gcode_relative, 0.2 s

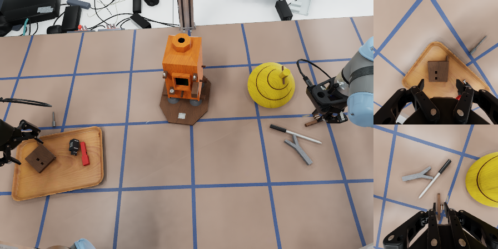R 517 -428 69, 0 0 -100, 96 29 0, 26. L 432 531 66, -12 -15 -98, 76 -65 1, 87. Camera 166 -19 798, 42 4 -91, -3 -100 -5

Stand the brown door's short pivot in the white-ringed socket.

T1 G91 G1 X0.0 Y0.0 Z0.0 A0.0 B0.0 C0.0 S25.7
T2 G91 G1 X-1.8 Y0.3 Z0.5 A0.3 B0.3 C0.3 S87.2
